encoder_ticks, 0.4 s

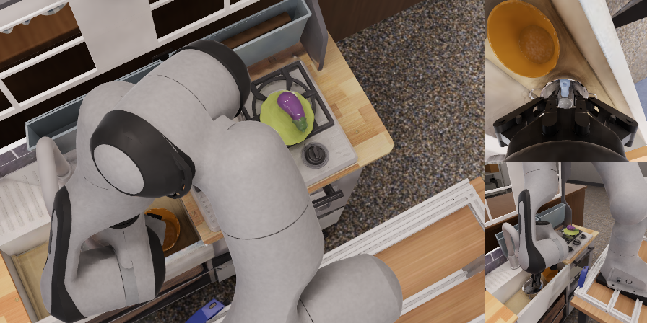R joints -1 43 35 -154 38 206 72, 309 215 -78, 9 19 -98, -79 61 4, 27. Camera -61 124 1433, 26 -13 -96, -46 -89 0
2041,2533,2449,293,2478,4392,2863,27

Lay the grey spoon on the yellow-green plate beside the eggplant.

2041,2527,2450,290,2479,4390,2863,27
